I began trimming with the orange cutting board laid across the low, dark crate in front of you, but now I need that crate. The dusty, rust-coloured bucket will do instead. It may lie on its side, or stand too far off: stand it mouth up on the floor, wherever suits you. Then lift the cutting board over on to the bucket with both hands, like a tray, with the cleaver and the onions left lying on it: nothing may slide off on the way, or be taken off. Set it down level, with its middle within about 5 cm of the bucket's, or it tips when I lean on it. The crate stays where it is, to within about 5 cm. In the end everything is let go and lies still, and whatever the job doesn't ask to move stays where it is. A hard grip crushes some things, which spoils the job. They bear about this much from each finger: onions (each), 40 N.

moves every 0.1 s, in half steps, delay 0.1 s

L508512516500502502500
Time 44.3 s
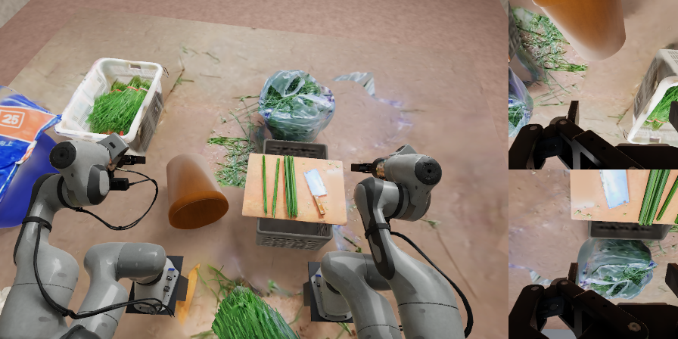C562 R607712365500587550400498503087e587670215 L387715371504588547400504502087e395668222

L515524531499502504500
L523536549500504508500
L524536553500504508500
L524536551500502508500
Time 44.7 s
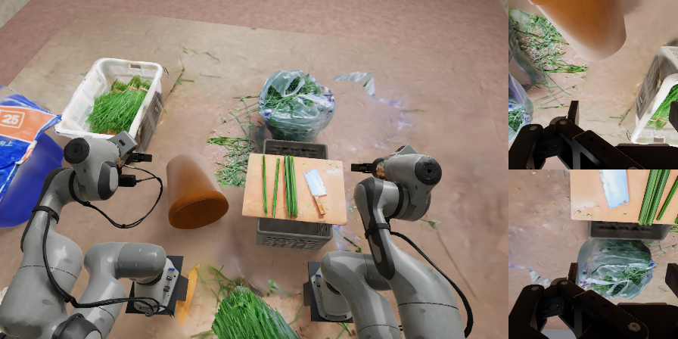C562 R607712365500587550400498503087e587670215 L390720378502588547400500504087e394663228

L524536551500502508500
L524536551500504508494
L524536553500504508494
L522536553500504508494
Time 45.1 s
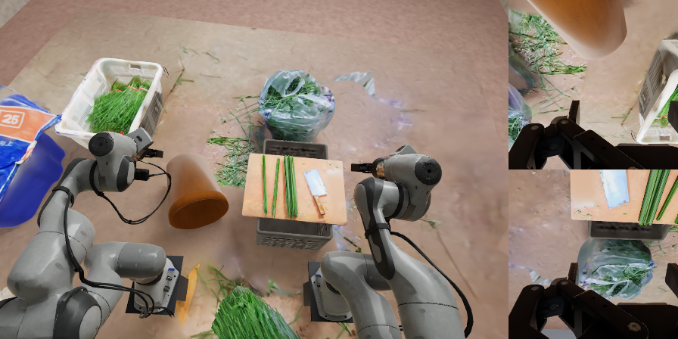C562 R607712365500587550400498503087e587670215 L396730390498589546401493508081e395653243

L524534553500504508500
L524534551500502508500
L522536553500502508500
L522538551501504511500
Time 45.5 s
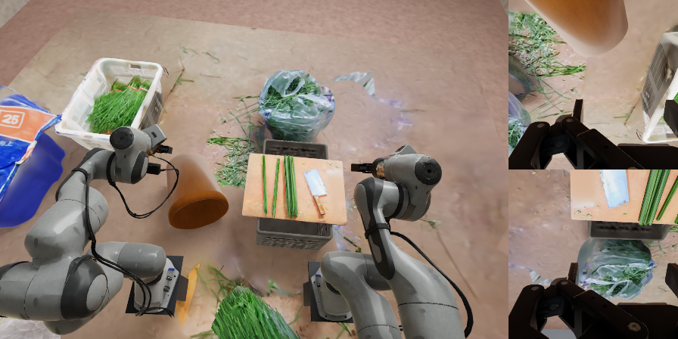C562 R607712365500587550400498503087e587670215 L401736399494588546401488510080e398647256

L522540551501504511500
L526542546500504510495
L526544544499506512495
L525546539501506515494
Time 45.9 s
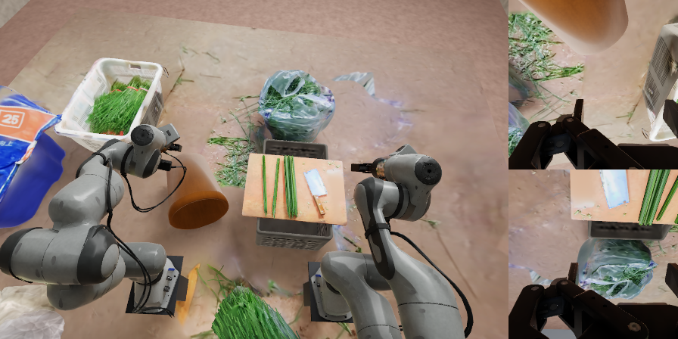C562 R607712365500587550400498503087e587670215 L406745408490588546403481514077e401643273

L527550533501506515500
L529552526500508516500
L527554523501510519500
L528556513501510521500
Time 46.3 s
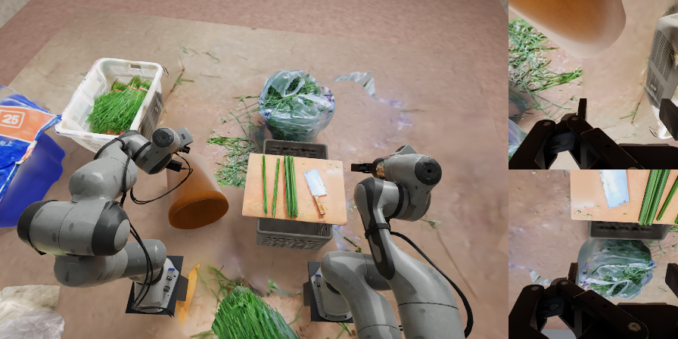C562 R607712365500587550400498503087e587670215 L413758414481586547408468522073e404643288

L528558505501510521500
L526556496501510523500
L525556490501512523500
L525556482501512523500
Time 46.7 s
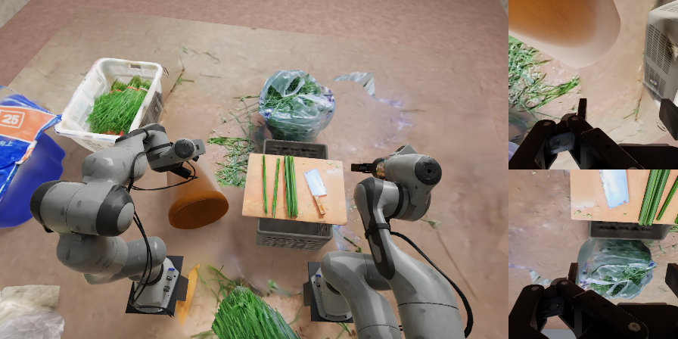C562 R607712365500587550400498503087e587670215 L418769413473583548415455529073e404644298

L522554479501512523500
L521550472502510523500
L522550468501510523500
L519550464501512523500
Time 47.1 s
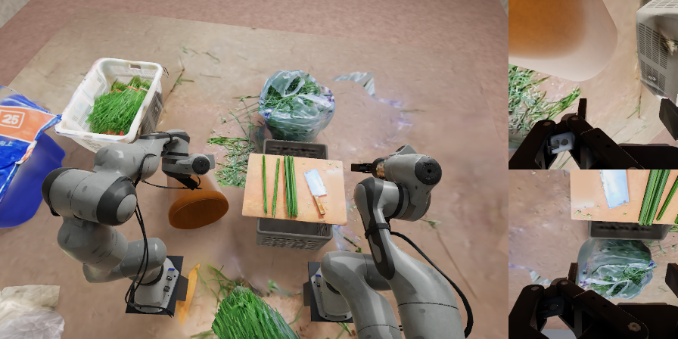C562 R607712365500587550400498503087e587670215 L423781407462577551429440537073e404647308

L518548461501512523500
L516546461501510523500
L518546461501510523500
L518548461501512521500
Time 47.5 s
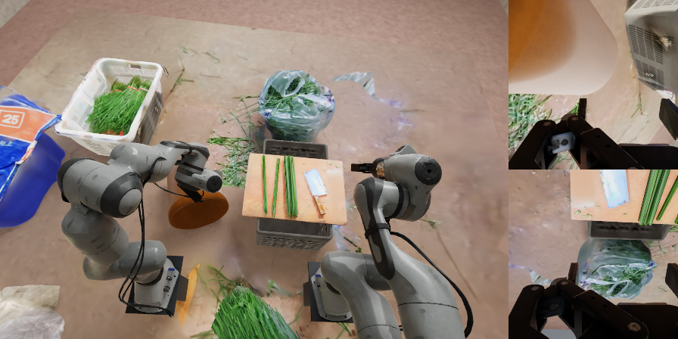C562 R607712365500587550400498503087e587670215 L426790399455571554442431543073e406650315

L518550461499512520500
L518548459499510522500
L520546462501510523500
L520546462501512521500
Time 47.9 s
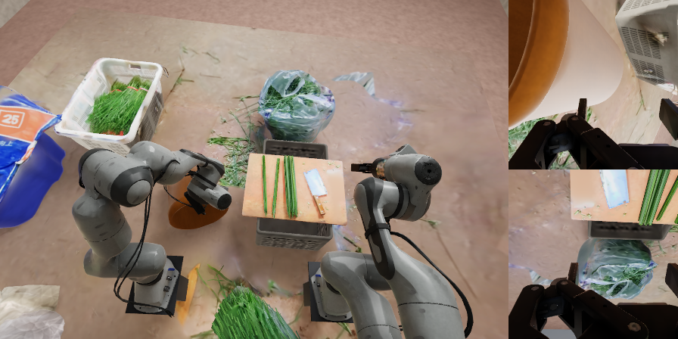C562 R607712365500587550400498503087e587670215 L430800390449564557458423548073e410656325

L518548461501512521500
L517548463501512521500
L519546464501510521500
L511528480501506513500
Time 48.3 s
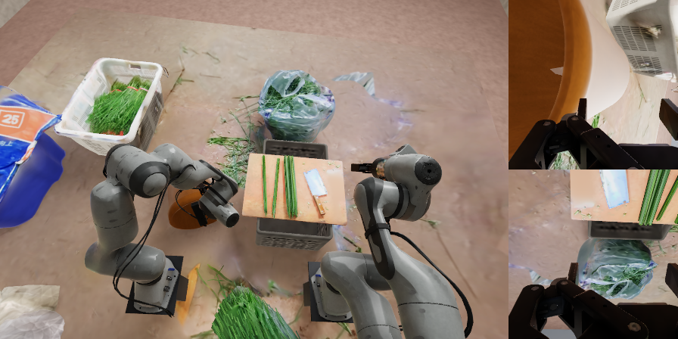C562 R607712365500587550400498503087e587670215 L434810381445555562476418551073e418665335

L507522487501504511500
L506522485499506512500
L510528476499506512500
L511522482502504509500
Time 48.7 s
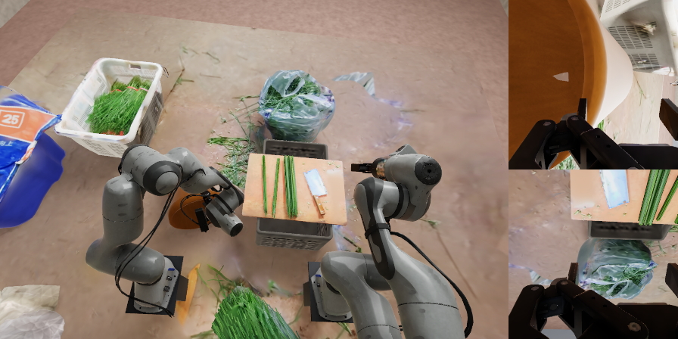C562 R607712365500587550400498503087e587670215 L436816376443550565486416553073e424672339

L506512493500502506500
L504512493499502506500
L504512491500502506500
L504512491500502506500
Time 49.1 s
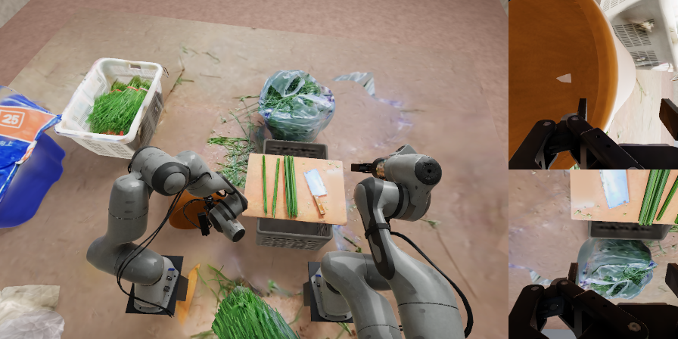C562 R607712365500587550400498503087e587670215 L437819374442548566491416553073e429677341

L504512491500502506500
L504510493
L503508495501502504500
L503504497
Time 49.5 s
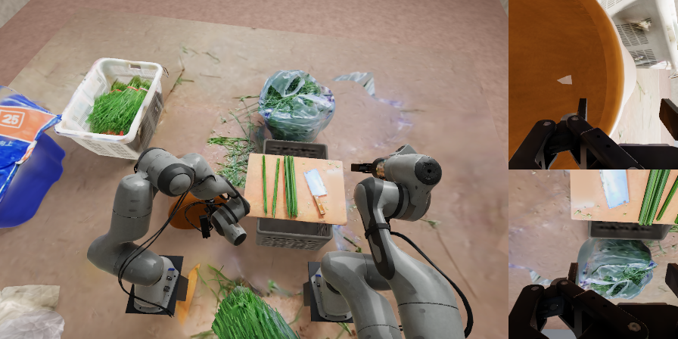C562 R607712365500587550400498503087e587670215 L438821372441545567495415553073e432680342

hold
hold
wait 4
L489510512
L480518522
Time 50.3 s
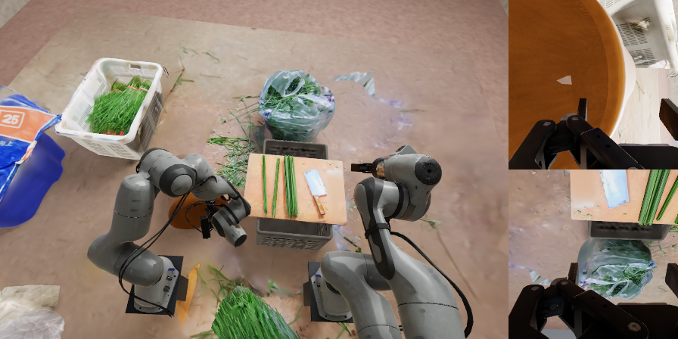C562 R607712365500587550400498503087e587670215 L438821372441544568496415552073e432682343

L471530534498502500494
L468532537499502498494
L467530541500502498487
L469528540500502498491
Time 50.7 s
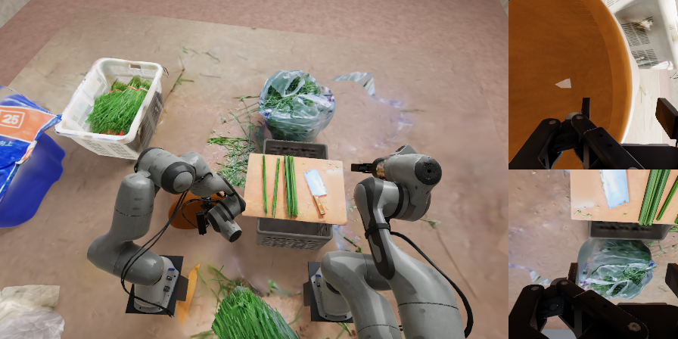C562 R607712365500587550400498503087e587670215 L431826379441545568497415553066e430684345

L475526533500502500487
L478524530498500500494
L490512516500500500460
L499504506500500498460
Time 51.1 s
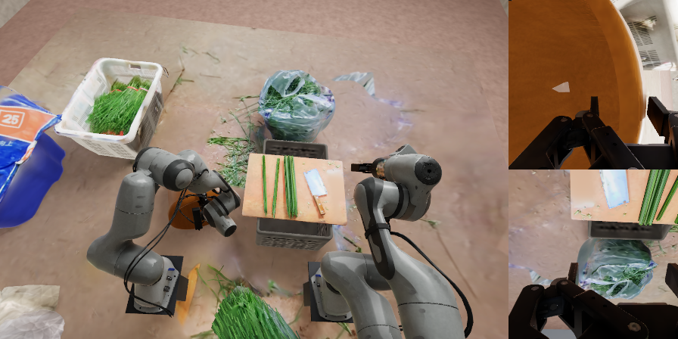C562 R607712365500587550400498503087e587670215 L426831385441545568497415553050e428687348

L505500497500502500460
L502500499500502500461
L500500500500502500472
L500502498498502500473
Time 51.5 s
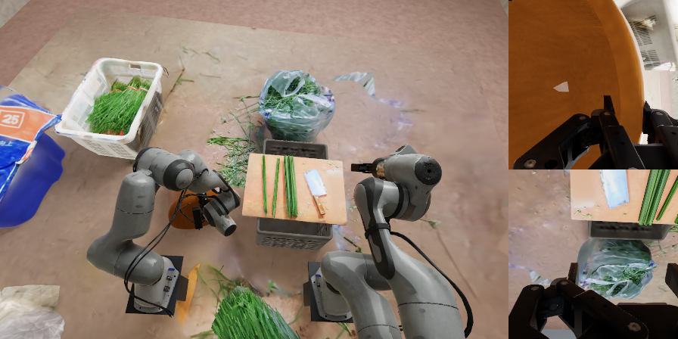C562 R607712365500587550400498503087e587670215 L426831386442544568497415552026e428687348

L500502498498500500473
L502502500498500500473
hold
hold
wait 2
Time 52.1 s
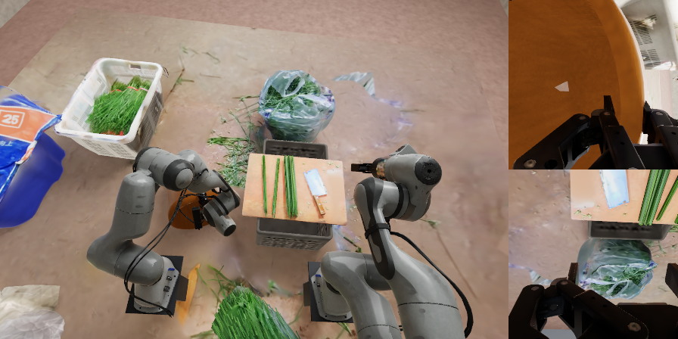C562 R607712365500587550400498503087e587670215 L426831386442545568497415553026e428687348

L492492506499502498490
L482482514
L466464531498504493490
L456452543498504491490
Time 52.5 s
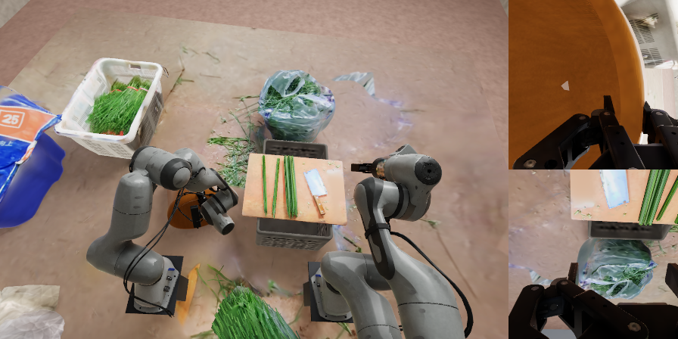C562 R607712365500587550400498503087e587670215 L424829387444547568496416554026e425683347

L452448546500504492490
L453452542500504494475
L460460537501504496476
L459460539501502494478
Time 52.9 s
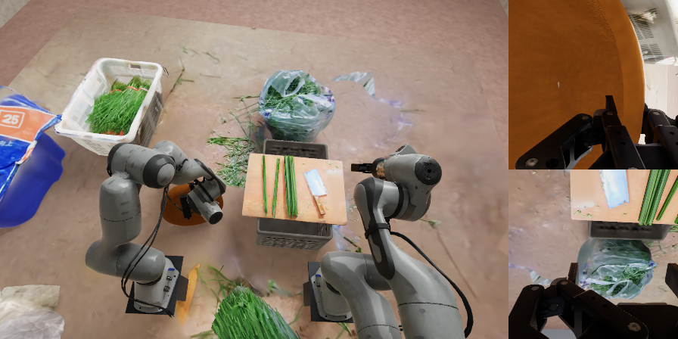C562 R607712365500587550400498503087e587670215 L416820396449552569493418557022e415672342

L458460543500502494478
L456462543500502494480
L458464545500500494481
L462466544499500496482
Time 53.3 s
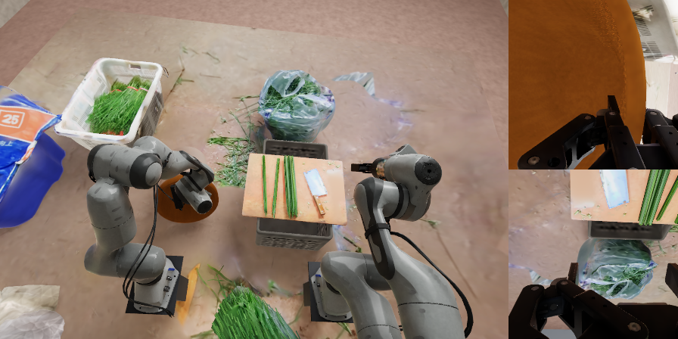C562 R607712365500587550400498503087e587670215 L408813405453556569490420559018e408664337

L466466547499502496483
L466466545501502496483
L477476527501500496484
L482478522502498499485
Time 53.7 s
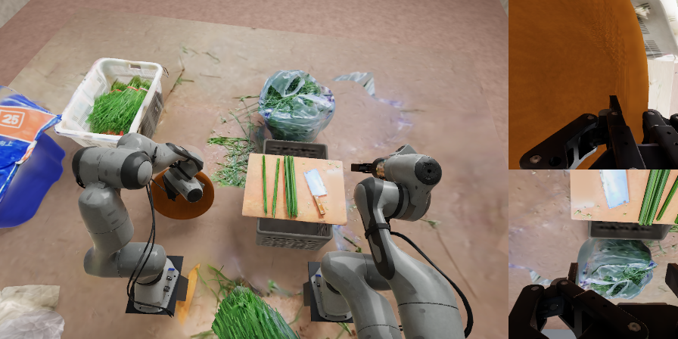C562 R607712365500587550400498503087e587670215 L402807414457559568488422561014e402661334

L484478523502498499486
L481476526502500499486
L482478522500500498487
L488484516504498501487
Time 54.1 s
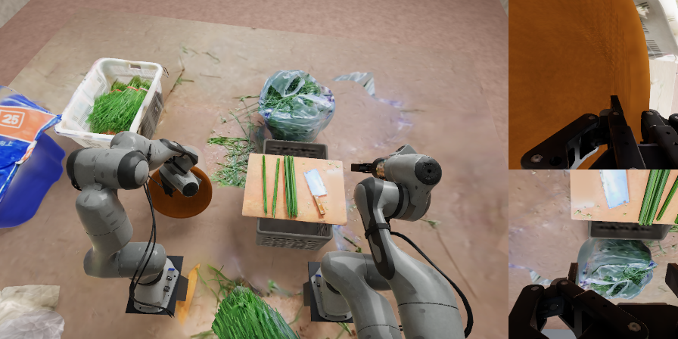C562 R607712365500587550400498503087e587670215 L399805418459562567486423562013e400660332

L492484515504498501487
L492484515
L489482518
L487480517504498499490
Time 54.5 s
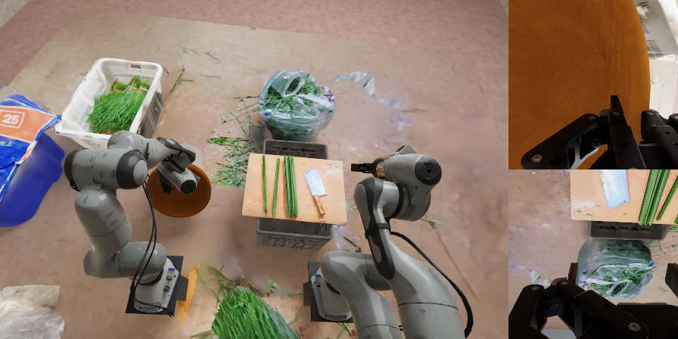C562 R607712365500587550400498503087e587670215 L398804419459562567486423563012e399659332

L487478517
L492480517
L497480514506498501490
L497482512506498501490
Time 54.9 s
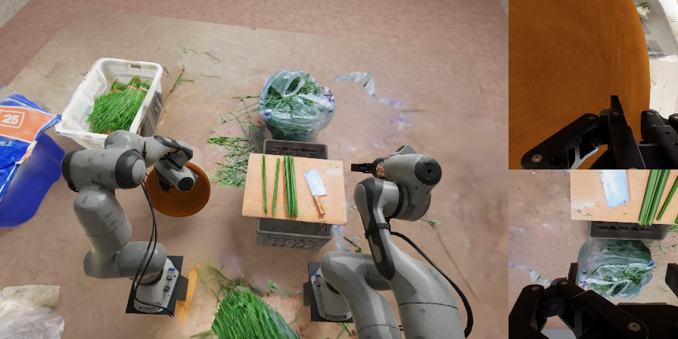C562 R607712365500587550400498503087e587670215 L396803420460563566485424564012e398659332

L497482512506498501490
L497482512508498502490
L498482510508498502490
L500486506
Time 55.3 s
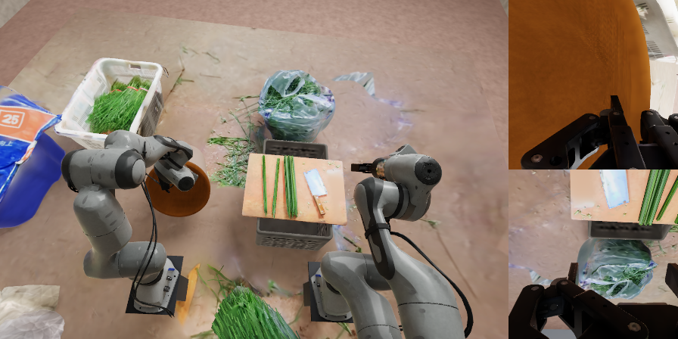C562 R607712365500587550400498503087e587670215 L396802421459562567485423562012e398659331

L499490506
L497496503
hold
hold
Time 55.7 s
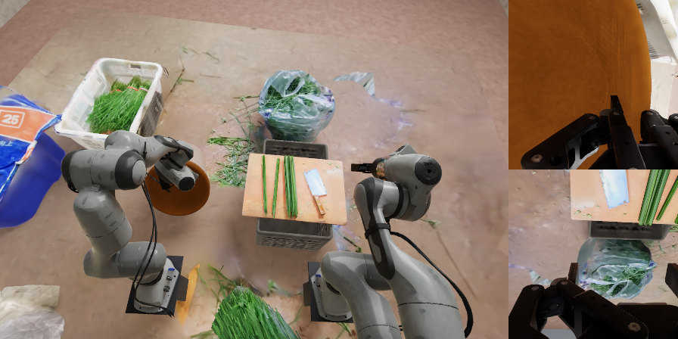C562 R607712365500587550400498503087e587670215 L396801422459561567485422561012e399658331

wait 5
L486492497492496498490
L473482491484494498490
L454468485474490496490
L445462482470488497490
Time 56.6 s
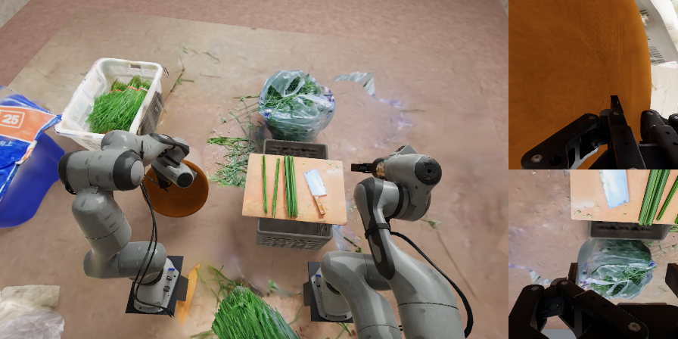C562 R607712365500587550400498503087e587670215 L393799421457566562482427566012e397657329

L443472482467488494490
L443484482467490492490
L442494484469492490490
L440498485471492491490
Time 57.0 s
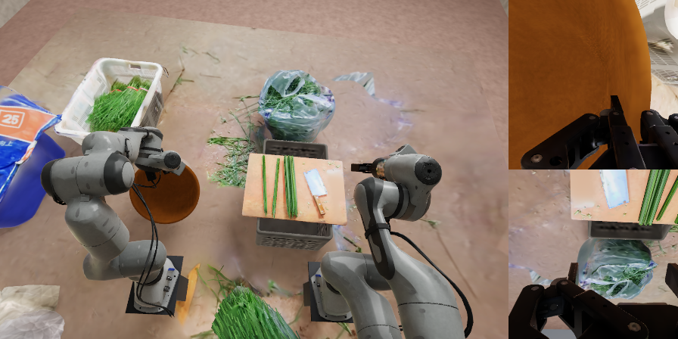C562 R607712365500587550400498503087e587670215 L378794416456581539472447580012e393653323

L444506486472494489490
L446514486474496487490
L445522488474496487490
L445526488476494488490
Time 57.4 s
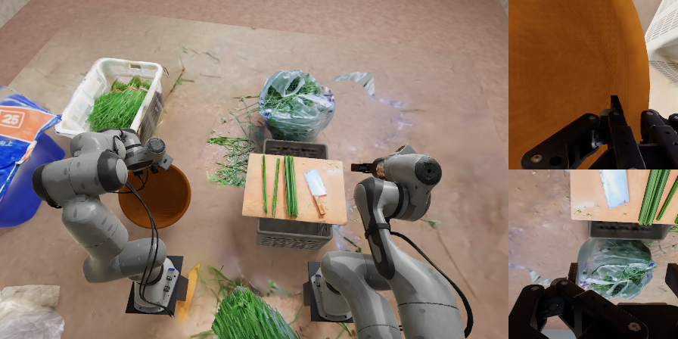C562 R607712365500587550400498503087e587670215 L365797412460589520465465587012e388654323

L449530489476494488490
L451530492476496488490
L451534506476498488490
L453538515478498488490
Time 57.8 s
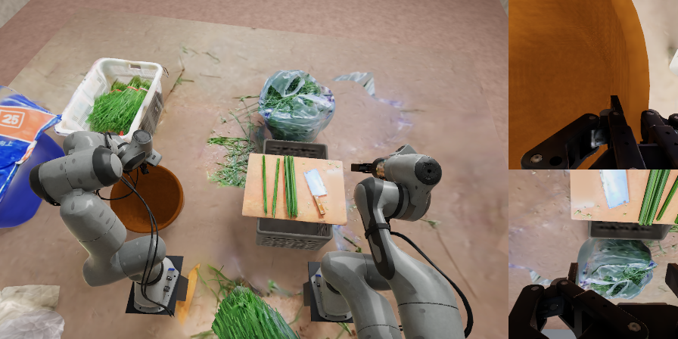C562 R607712365500587550400498503087e587670215 L353804409467594502460484590012e381659329

L465542534482498489490
L474542545484498490490
L481540553485500492490
L479538552485500492490
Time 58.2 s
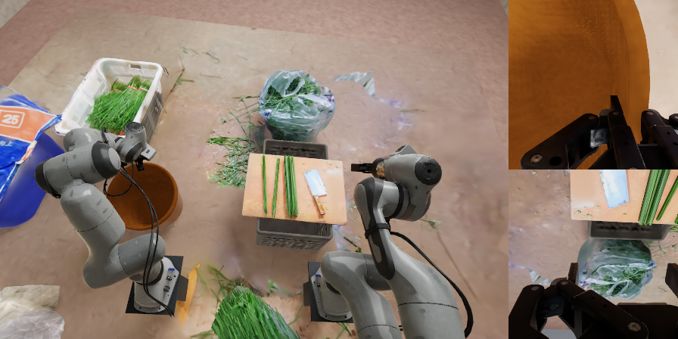C562 R607712365500587550400498503087e587670215 L347813417472596491458497591013e375669338

L478534546485500492490
L482532539487500493490
L490522524493500496490
L493518519495500497490
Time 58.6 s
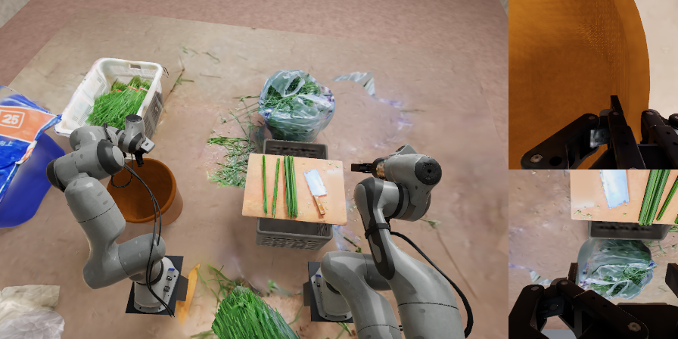C562 R607712365500587550400498503087e587670215 L343818425475595483458505590013e371680345

L494518517495500497490
L491520520495500495490
L494516515
L497512512497500497490
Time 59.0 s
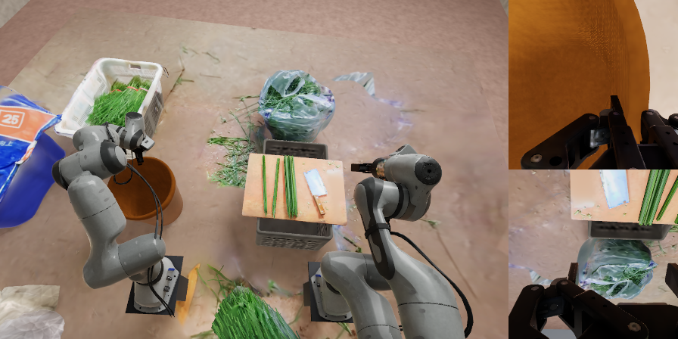C562 R607712365500587550400498503087e587670215 L341821429476595481458508590012e370685348

L498512510
L495514511
L493514511497502495490
L493514511
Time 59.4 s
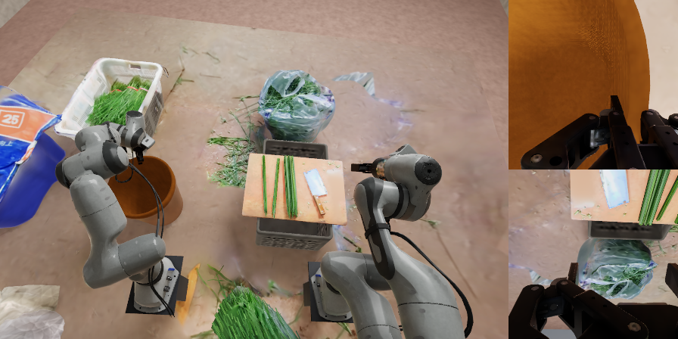C562 R607712365500587550400498503087e587670215 L341822431477595479458510590012e370688350

L496514507499500498540
L500514502500500498540
L500512500500500498540
L499512496499500498536
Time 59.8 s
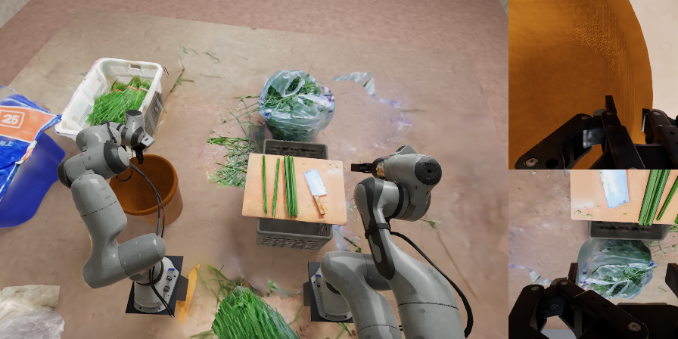C562 R607712365500587550400498503087e587670215 L340822432477595478458511590028e370690350

L500512498500500498527
L502512500500500498517
L502514500500500498508
L502510500
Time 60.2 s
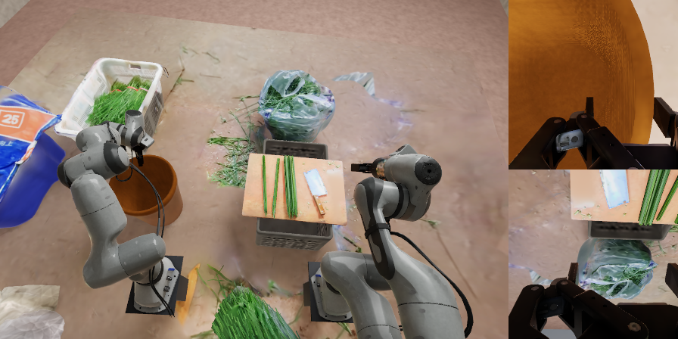C562 R607712365500587550400498503087e587670215 L340823431478595478458511590060e370690350

L500504500
hold
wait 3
R504512517500500502500 L503476503500500498500
R508524535500500506500 L505452505501500496500
